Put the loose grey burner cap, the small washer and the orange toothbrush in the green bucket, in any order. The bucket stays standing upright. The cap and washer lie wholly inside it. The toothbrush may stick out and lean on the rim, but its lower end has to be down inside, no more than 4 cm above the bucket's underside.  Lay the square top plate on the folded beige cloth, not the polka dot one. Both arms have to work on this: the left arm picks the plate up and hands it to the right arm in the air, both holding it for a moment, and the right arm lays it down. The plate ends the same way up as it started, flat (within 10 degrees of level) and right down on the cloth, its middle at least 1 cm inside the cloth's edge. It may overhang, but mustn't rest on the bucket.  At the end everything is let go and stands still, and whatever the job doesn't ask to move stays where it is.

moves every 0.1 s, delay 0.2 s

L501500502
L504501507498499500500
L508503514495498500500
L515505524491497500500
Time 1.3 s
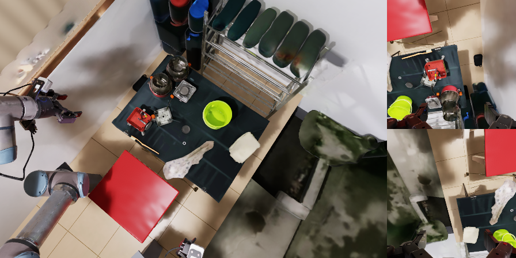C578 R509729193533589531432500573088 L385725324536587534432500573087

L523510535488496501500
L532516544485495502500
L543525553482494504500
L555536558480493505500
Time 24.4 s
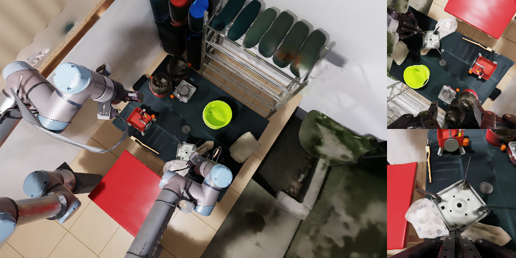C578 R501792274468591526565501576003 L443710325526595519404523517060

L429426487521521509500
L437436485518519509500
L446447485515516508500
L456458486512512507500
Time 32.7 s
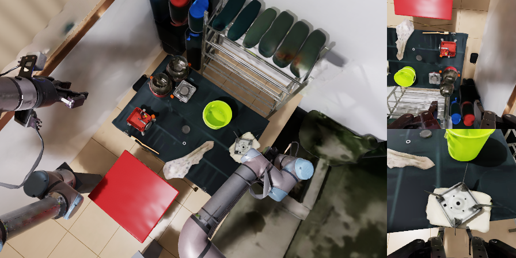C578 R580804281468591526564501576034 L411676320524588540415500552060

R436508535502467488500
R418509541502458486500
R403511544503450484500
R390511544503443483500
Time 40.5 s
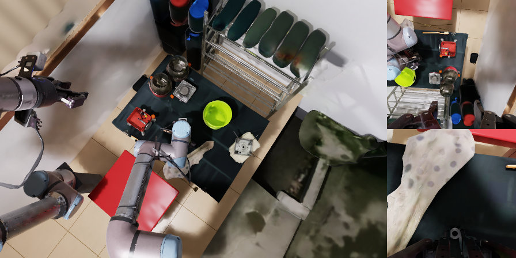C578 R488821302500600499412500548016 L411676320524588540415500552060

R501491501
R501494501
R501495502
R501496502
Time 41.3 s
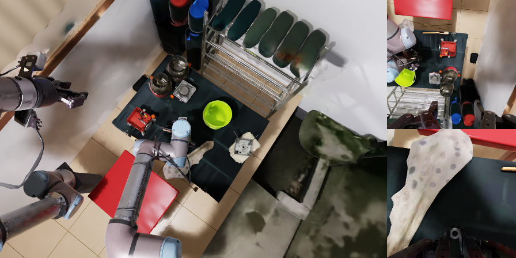C578 R488818302500600499412500548016 L411676320524588540415500552060

R500498501
R500498501
R500498501
hold
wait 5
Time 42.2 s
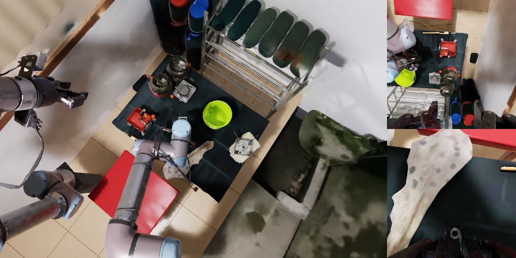C578 R488817302500600500412500548016 L411676320524588540415500552060

R511493511504500498490
R540471537512500495490
R578440567522500490490
R573445562520500490490
R599423573525500486490
R577440553519501489490
R589428553521501487490
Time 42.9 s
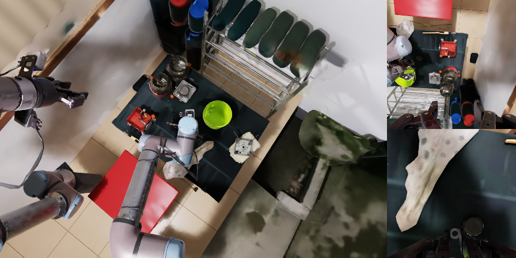C578 R501806314506599513412498548016 L411676320524588540415500552060

R579435542518501488490
R561450530514501491490
R541468519509501494490
R523483510505501497490
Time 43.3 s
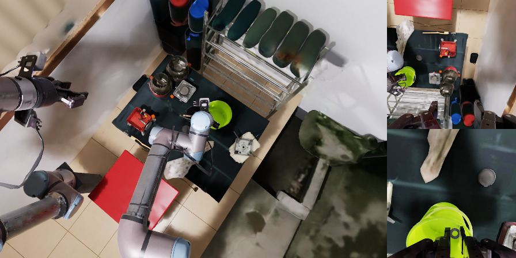C578 R521790327516594530412499548016 L411676320524588540415500552060

R512493505
R506498502
R503501501
R502502500
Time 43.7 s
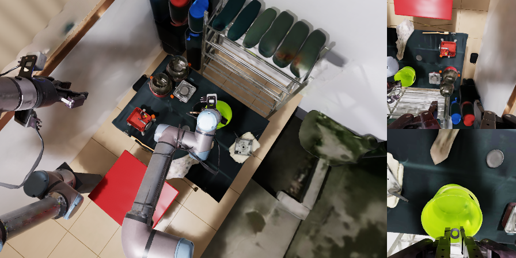C578 R528783331519592535413499549016 L411676320524588540415500552060

R501503500
R501503500
R501503500
R500502500
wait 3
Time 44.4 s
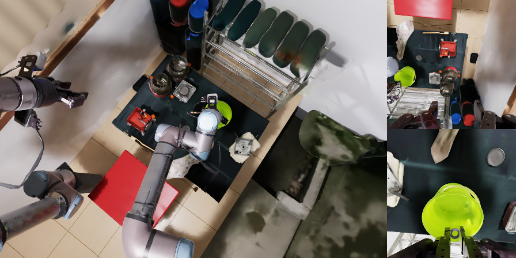C578 R529783331519591536413499549016 L411676320524588540415500552060

hold
R501506501
R502512503
R504517504
R505520505
R506522505
R505517504
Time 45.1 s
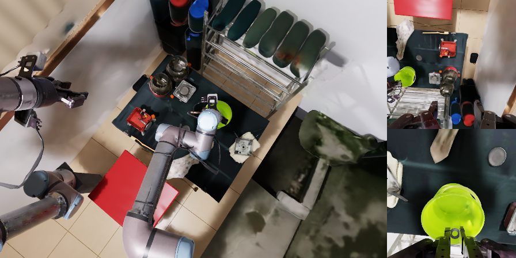C578 R529786331520591535413500549016 L411676320524588540415500552060

R505517505
R505518506
R505519508
R505520509
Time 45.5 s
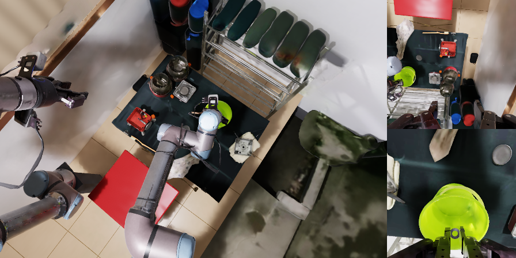C578 R530791332519592535413500549016 L411676320524588540415500552060

R505521509
R505521509
R506521509
R506521509
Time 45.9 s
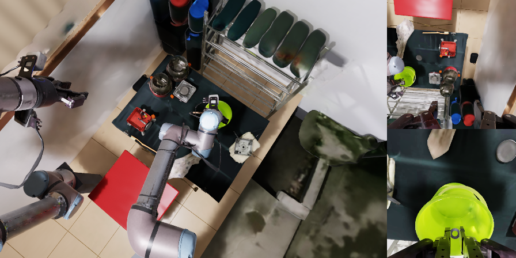C578 R531796334519592535413500549016 L411676320524588540415500552060

R506521510
R506521510
R506521510
R506521509
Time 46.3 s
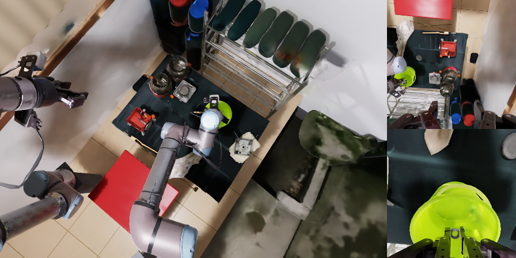C578 R533801336519592535413500549016 L411676320524588540415500552060

R506522509
R506522509
R505522509
R505522510
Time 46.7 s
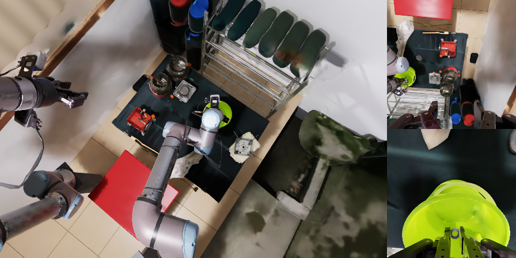C578 R534806338519592535413500549016 L411676320524588540415500552060

R505521510
R506521510
R505518508
R505516507
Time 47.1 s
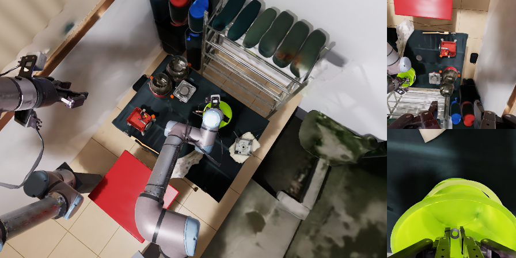C578 R535812341519592535413500549016 L411676320524588540415500552060

R504512505
R503508504
R502505503
R502503502
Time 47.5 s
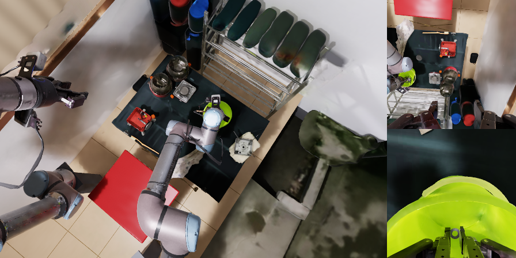C578 R536816342519592535413500549016 L411676320524588540415500552060

R501501502500500500514
R501500501500500500510
R501499501500500500510
R500499500500500500510
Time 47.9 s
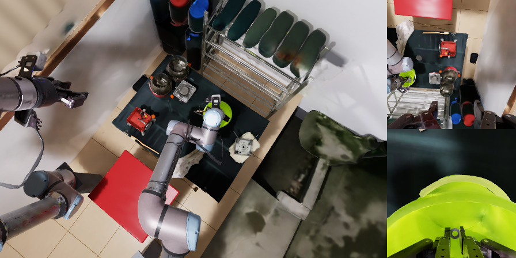C578 R536817343519592535413500549016 L411676320524588540415500552060

R499493498500500500506
R498488495
R497482493
R496477492
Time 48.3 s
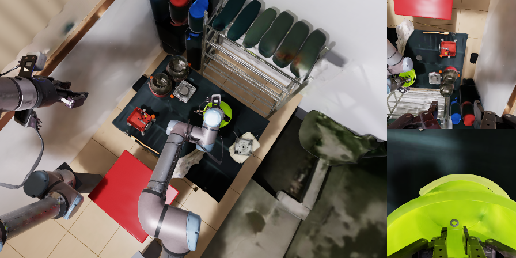C578 R536817343519592535413500549026 L411676320524588540415500552060

R495475491
R495476492
R494476492500500500537
R494476492500500500537
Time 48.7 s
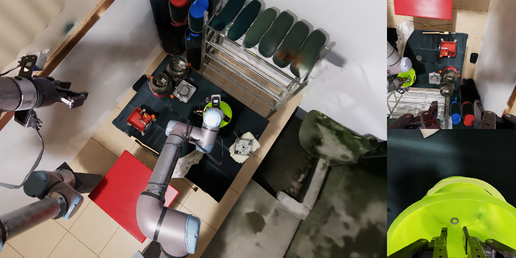C578 R536813341519592535413500549026 L411676320524588540415500552060

R494475491500500500537
R494475491500500500537
R495478492501500500524
R495478492501500500508
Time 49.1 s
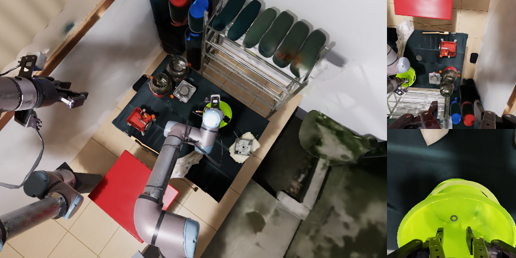C578 R534808339519592535413500549046 L411676320524588540415500552060

R495478492
R495476492
R495475491
R495479493
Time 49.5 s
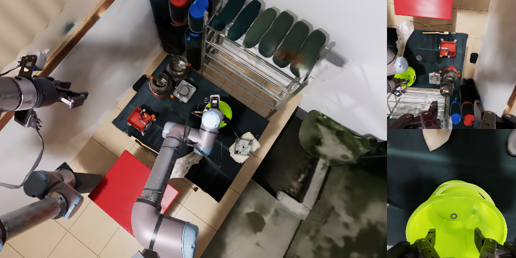C578 R533803337519591535413500549062 L411676320524588540415500552060

R496484495
R497489497
R498493498
R499495499
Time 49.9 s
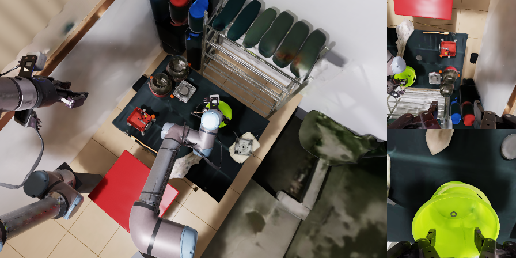C578 R532799336519591536413499549062 L411676320524588540415500552060

R499497499
R499498499
hold
hold
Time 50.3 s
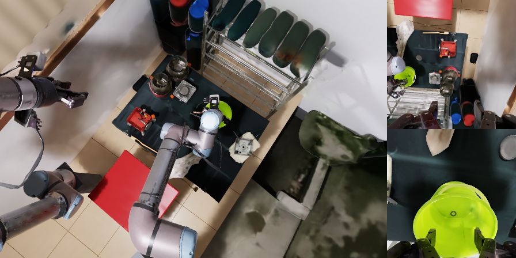C578 R532797335519591536413499549062 L411676320524588540415500552060

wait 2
R494499500498500500500
R478501497495499503500
R455502492489498506500
R431502486484497510500
R411500478479496512500
R399497469475496513500
R398494463474497513500
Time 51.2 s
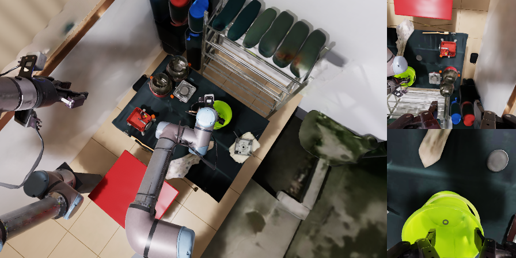C578 R523798333515595529412499548062 L411676320524588540415500552060

R408492462476498511500
R429491468481498508500
R453493478487499505500
R473495487493499503500
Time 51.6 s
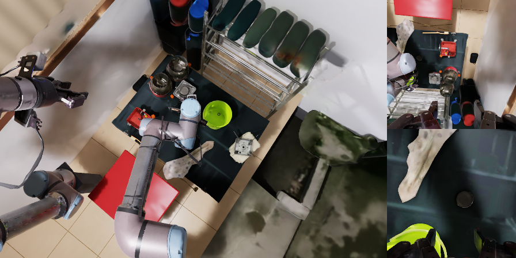C578 R499797326504600509411499545062 L411676320524588540415500552060

R486497493496500502500
R493498497
R497498499
hold
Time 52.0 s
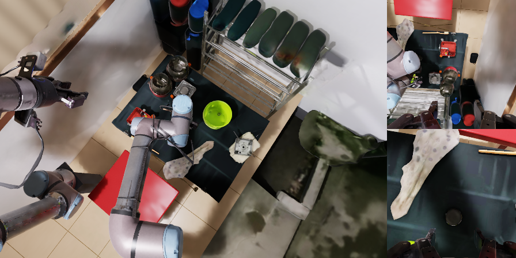C578 R490796321500600500411500545062 L411676320524588540415500552060

hold
hold
hold
hold
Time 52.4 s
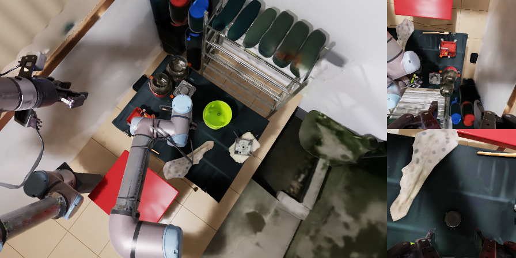C578 R490796321500600500411500545062 L411676320524588540415500552060

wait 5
R501507500
R501513500
R502519500
R502523500
R503525500
R503520500
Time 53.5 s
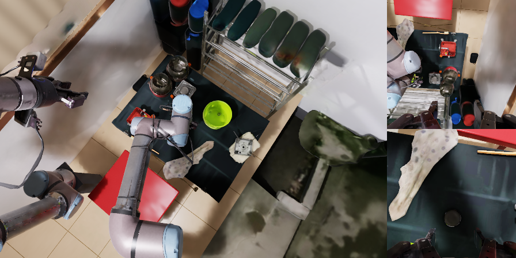C578 R490798321500600500411500545062 L411676320524588540415500552060

R502520500
R501521499
R501523499
R501524499
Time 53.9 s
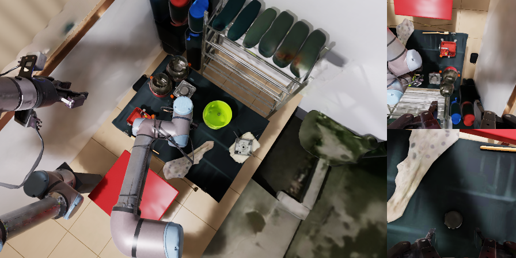C578 R490803322500600500411500545062 L411676320524588540415500552060

R501525499
R501526499
R501520499
R500520499
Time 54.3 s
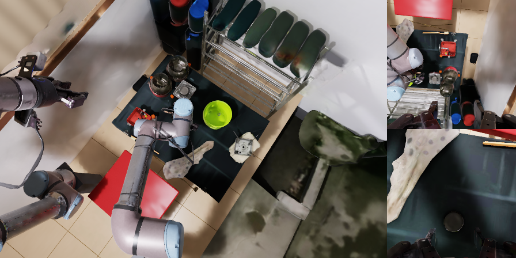C578 R490808322500600500411500545062 L411676320524588540415500552060

R500519499
R500519499
R500518499
R500518499
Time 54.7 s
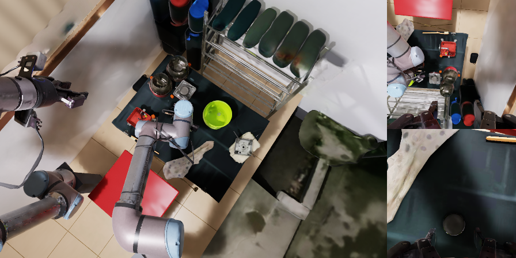C578 R490813322500600500411500545062 L411676320524588540415500552060

R500516500
R500515500
R500514500
R500513499
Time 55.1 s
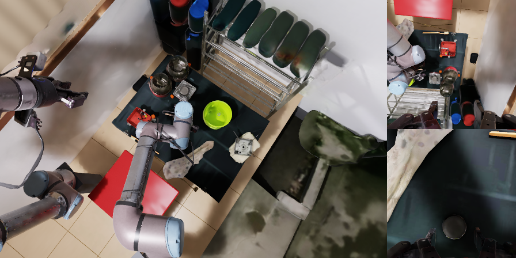C578 R490817322500600500411500545062 L411676320524588540415500552060

R500512499
R500511499
R500508499
R500508499
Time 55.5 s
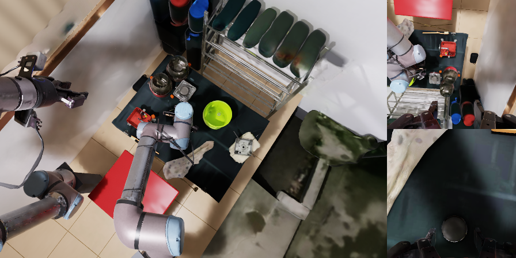C578 R490820322500600500411500545062 L411676320524588540415500552060

R500507499
R500507499
R500507499
R500506499
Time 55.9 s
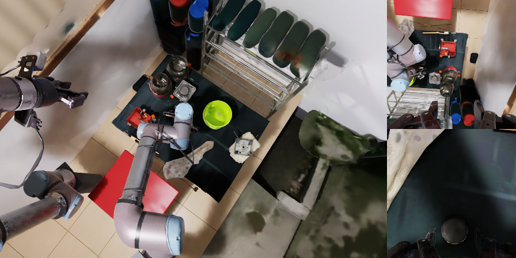C578 R490821322500600500411500545062 L411676320524588540415500552060

R500506499
R500506499
R500506499
R500505499
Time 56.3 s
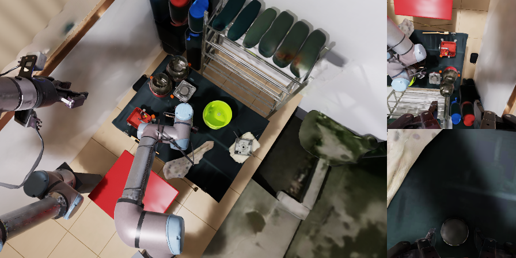C578 R490822322500600500411500545062 L411676320524588540415500552060

R500505500
R500505500
R500505500
R500505499
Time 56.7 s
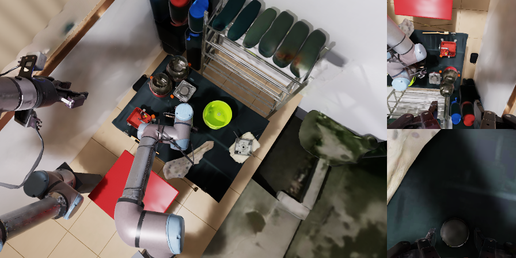C578 R490823322500600500411500545062 L411676320524588540415500552060

R500505499
R500505499
R500505499
R500504499
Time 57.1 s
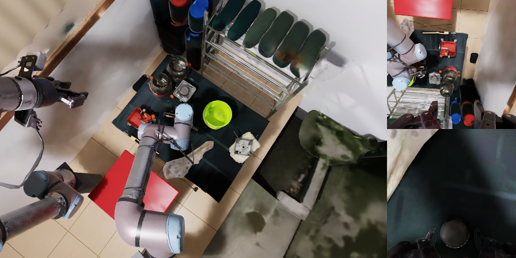C578 R490824322500600500411500545062 L411676320524588540415500552060

R500503499
R500502499
hold
hold
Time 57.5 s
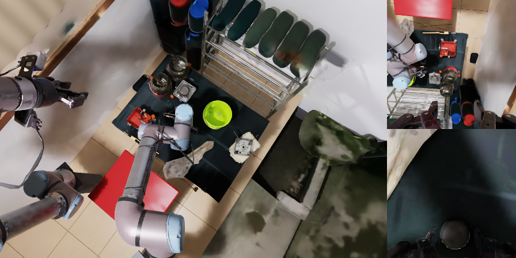C578 R490825321500600500411500545062 L411676320524588540415500552060

hold
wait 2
R501499500500500500460
R501499500500500500460
R500499501500500500460
